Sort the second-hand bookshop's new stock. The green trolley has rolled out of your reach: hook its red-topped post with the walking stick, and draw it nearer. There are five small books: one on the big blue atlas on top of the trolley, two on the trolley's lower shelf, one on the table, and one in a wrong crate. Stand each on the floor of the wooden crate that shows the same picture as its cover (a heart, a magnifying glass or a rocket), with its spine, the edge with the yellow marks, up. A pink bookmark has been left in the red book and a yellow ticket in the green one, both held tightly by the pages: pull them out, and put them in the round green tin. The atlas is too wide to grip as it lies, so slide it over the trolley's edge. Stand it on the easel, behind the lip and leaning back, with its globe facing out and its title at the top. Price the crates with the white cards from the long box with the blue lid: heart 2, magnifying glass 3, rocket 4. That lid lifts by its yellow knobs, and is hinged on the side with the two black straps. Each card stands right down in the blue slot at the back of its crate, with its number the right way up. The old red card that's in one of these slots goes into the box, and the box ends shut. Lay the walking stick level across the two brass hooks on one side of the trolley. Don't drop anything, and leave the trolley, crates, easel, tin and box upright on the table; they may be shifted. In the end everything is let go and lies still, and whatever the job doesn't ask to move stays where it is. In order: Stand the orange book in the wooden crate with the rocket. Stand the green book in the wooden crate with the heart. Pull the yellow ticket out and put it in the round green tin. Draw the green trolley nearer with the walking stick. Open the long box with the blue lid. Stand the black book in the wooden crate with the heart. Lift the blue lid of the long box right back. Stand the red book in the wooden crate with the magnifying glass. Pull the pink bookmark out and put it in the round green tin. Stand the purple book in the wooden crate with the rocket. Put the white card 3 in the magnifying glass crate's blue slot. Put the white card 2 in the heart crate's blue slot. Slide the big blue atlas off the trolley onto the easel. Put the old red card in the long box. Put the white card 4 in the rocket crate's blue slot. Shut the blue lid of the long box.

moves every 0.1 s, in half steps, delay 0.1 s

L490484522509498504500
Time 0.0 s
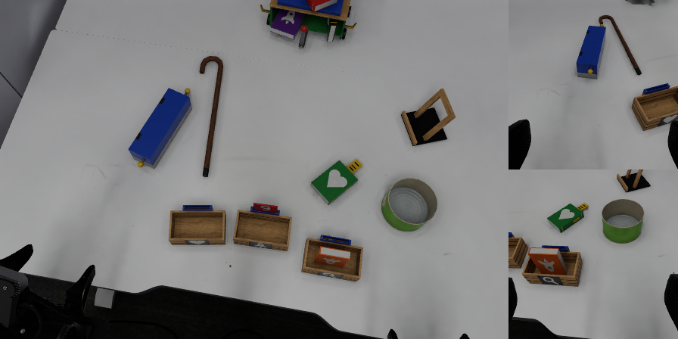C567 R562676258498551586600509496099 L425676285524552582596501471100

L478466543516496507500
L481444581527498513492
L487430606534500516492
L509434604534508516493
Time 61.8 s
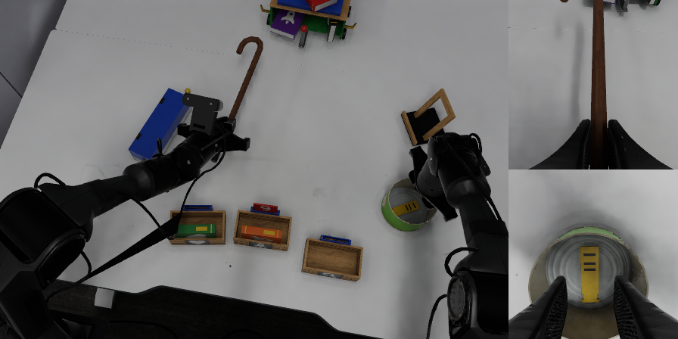C567 R584715326516599506533501406030 L487709363535560572594484469011

L532400465498542498490
L524424498498536513490
L520446529498528523490
L518480562503514526490
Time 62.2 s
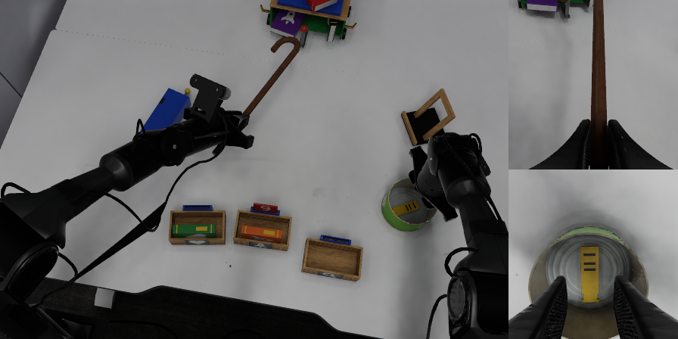C567 R584715326516599506533501406030 L494693358554563556581480445011

L517510578504506524490
L520526584506500519490
L521532581508498513490
L522528575510498508490
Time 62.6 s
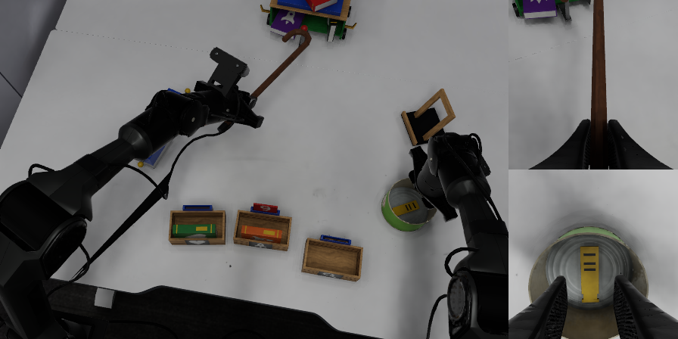C567 R584715326516599506533501406030 L498695369548570553580491440011

L520522565511498504490
L519516556511498502490
L514506542510498500490
L513502536510498500490
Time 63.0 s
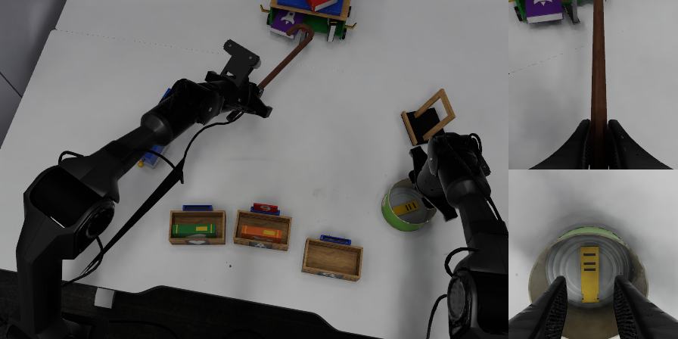C567 R584715326516599506533501406030 L501701378545571555580496440011

L512500530508498500490
L511500528508498499490
L511500526508498499490
L509498525508498499490
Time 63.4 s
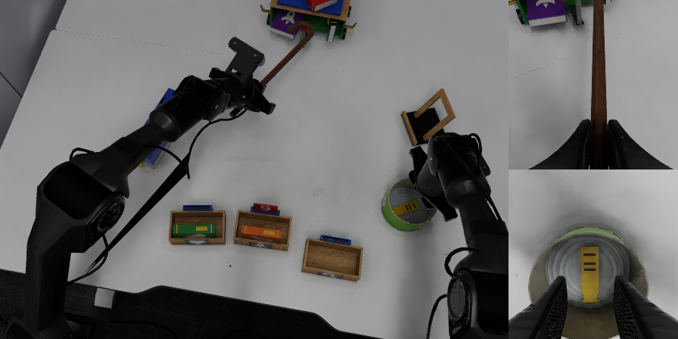C567 R584715326516599506533501406030 L502704382543571556580498441011

L509496525508498499490
L509496525507498497490
L510496521507498497490
L507492517507500497490
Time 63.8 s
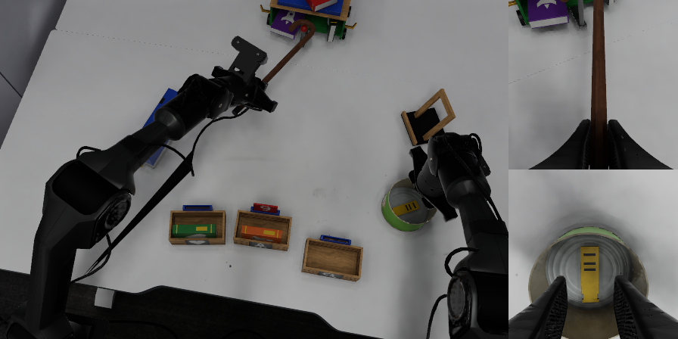C567 R584715326516599506533501406030 L503706384542571557581499441011

L505490513507500497490
L504488511507500497490
L506488511507500497490
L506486511507500497490
L506488509507500497490
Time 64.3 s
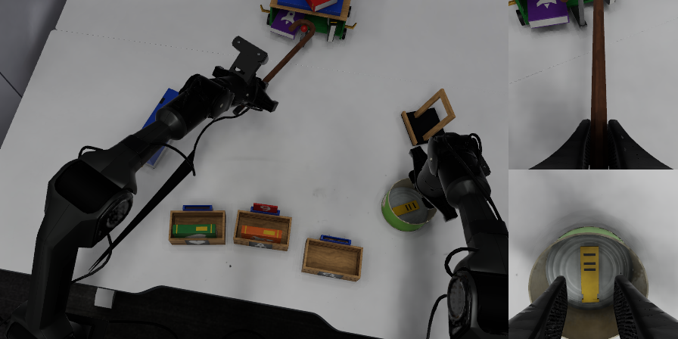C567 R584715326516599506533501406030 L503706384542571557581499441011

L503488507506500497490
L503492506
L500496502
hold
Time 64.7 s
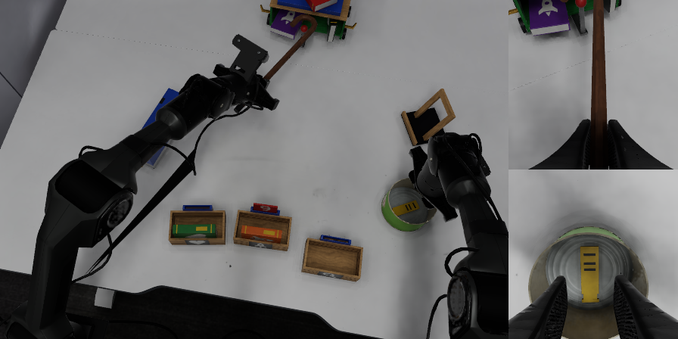C567 R584715326516599506533501406030 L504705385543569558581499441011

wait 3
L500510502
L501522504
L501538506502500500490
L499552506
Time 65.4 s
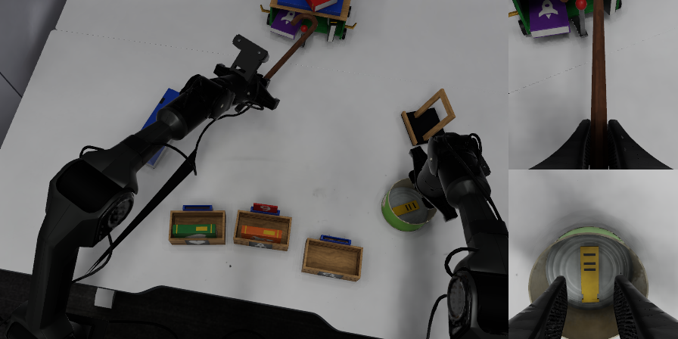C567 R584715326516599506533501406030 L504706386544568559581499441011

L497556505
L496556501500500502490
L495540495
L494526491
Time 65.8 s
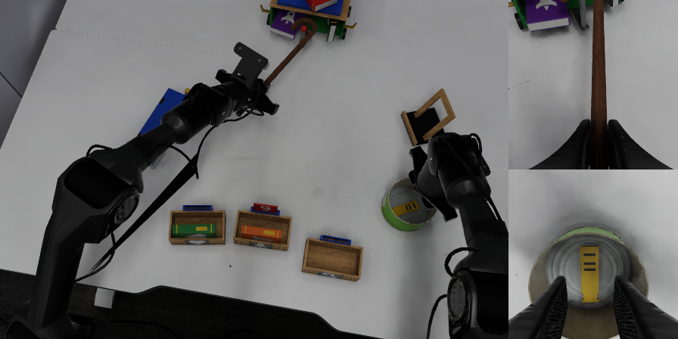C567 R584715326516599506533501406030 L504713387544566561581500441011

L492514477
L487506464496502503490
L482494446494502503490
L480482437494504503490
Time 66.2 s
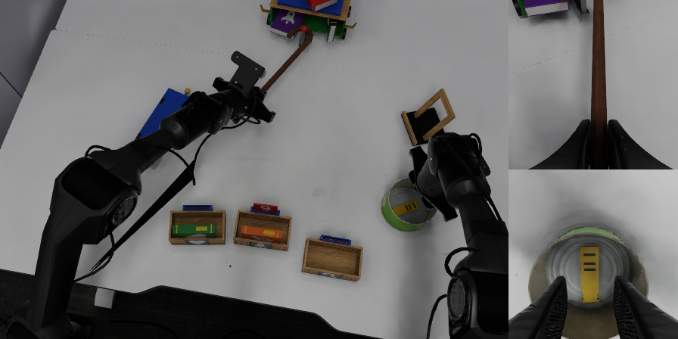C567 R584715326516599506533501406030 L502716384543568560581501441011

L479478423493506505490
L478478417493508505490
L477478411491508506490
L477482409491508506490
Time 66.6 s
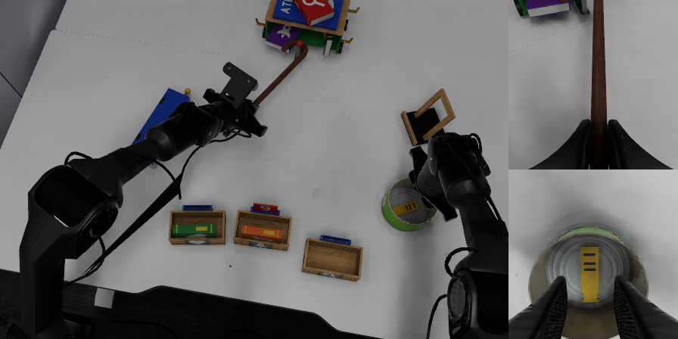C567 R584715326516599506533501406030 L498712373542571556579501439011

L476484407489508506490
L476486405487508508490
L476484403487508508490
L474486403487508508490
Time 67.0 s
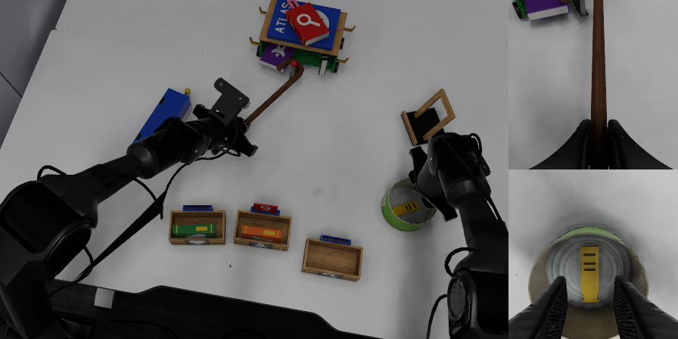C567 R584715326516599506533501406030 L493708360542575552577501436011

L472486404488510510490
L470486404488510510490
L470486404488512510490
L470486404490512510490
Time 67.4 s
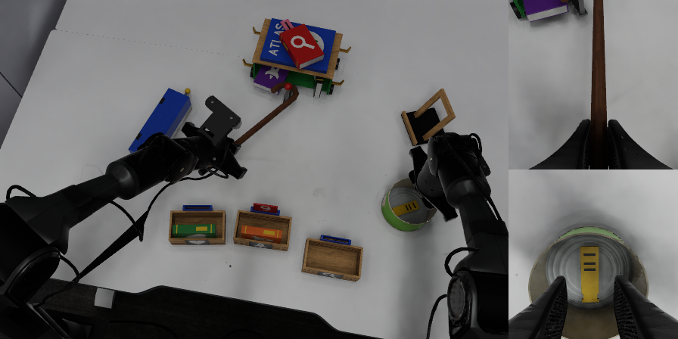C567 R584715326516599506533501406030 L489705346541579546574501433011

L471492412491512508490
L475496419493510507490
L476498427495510505490
L479500433495508505490
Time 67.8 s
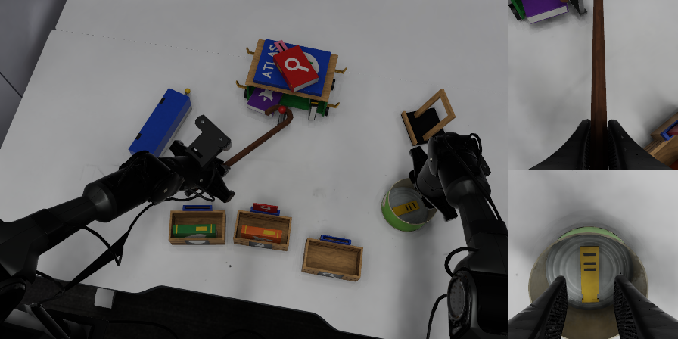C567 R584715326516599506533501406030 L484703334540582541571500429011

L484502450497508505490
L486502458496506503490
L487504462496506503490
L487504464496504503490
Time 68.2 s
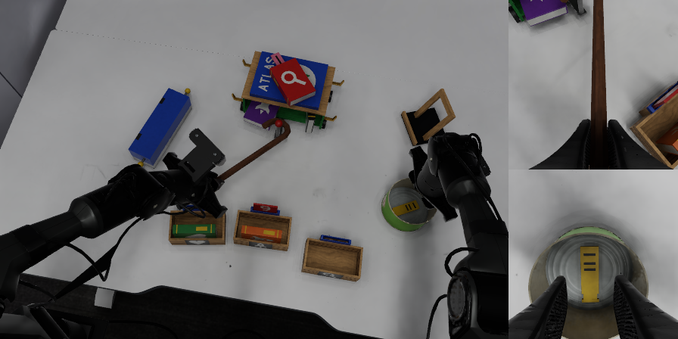C567 R584715326516599506533501406030 L482702328541582539569501427011

L489504465
L490504467496504503490
L490506469
L491506473
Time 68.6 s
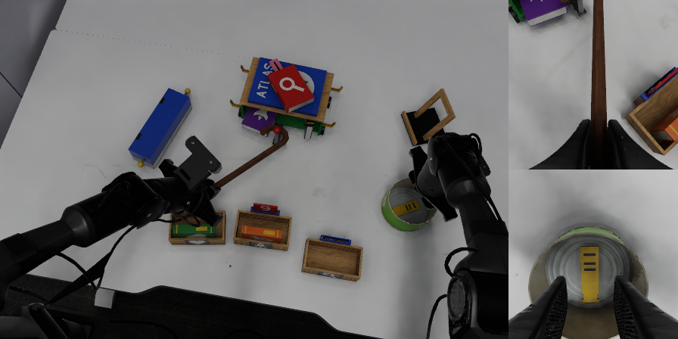C567 R584715326516599506533501406030 L480702324541583539568501426011

L491506473498504500490
L491506473
L494506477
L497504482
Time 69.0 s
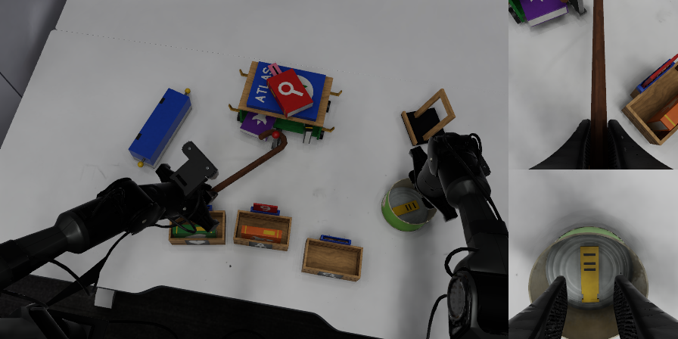C567 R584715326516599506533501406030 L479702321541583538567501426011

L497504486
L498504488
L500504488
L500504488
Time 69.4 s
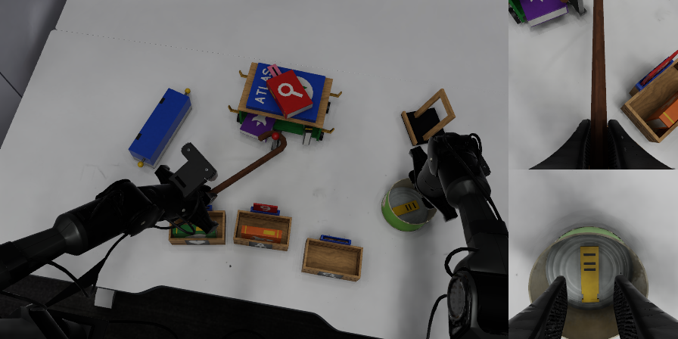C567 R584715326516599506533501406030 L479702321541583538567501426011

L500504490
L499504492
L499504494
L499504496
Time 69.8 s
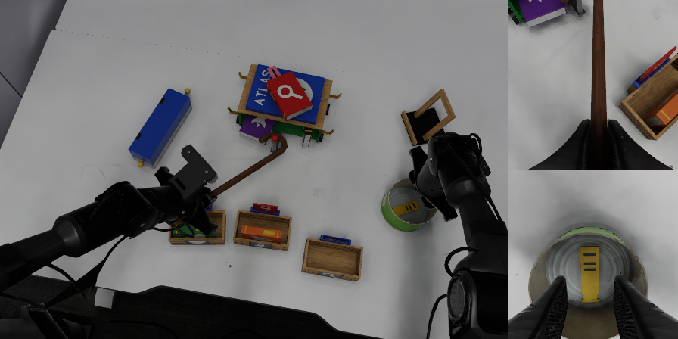C567 R584715326516599506533501406030 L479702320542583538566501425011

hold
hold
hold
L499500506
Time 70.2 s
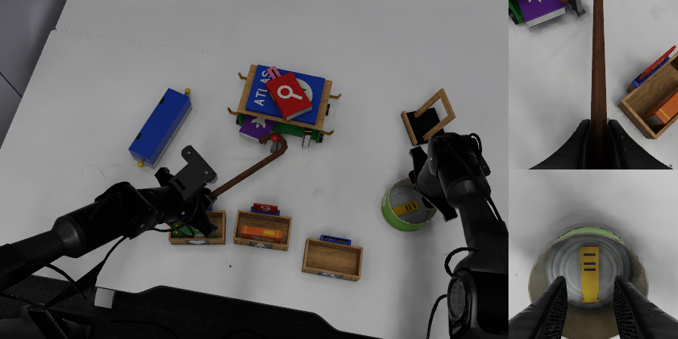C567 R584715326516599506533501406030 L479702320542583538566501425011

L498500513
L497492515
L497484519
L499460514
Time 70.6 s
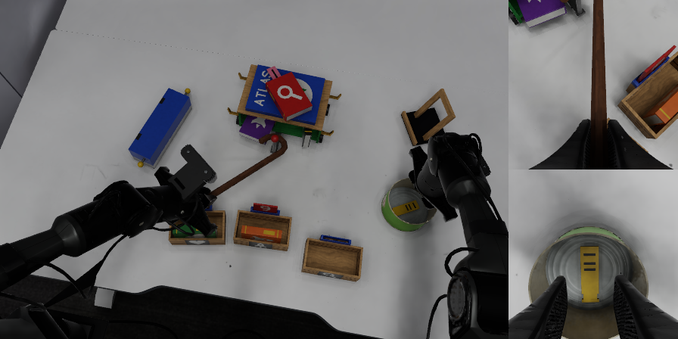C567 R584715326516599506533501406030 L479702320542583537566500425011

L500440512
L499426506
L498416502507498495490
L501426504507496495490
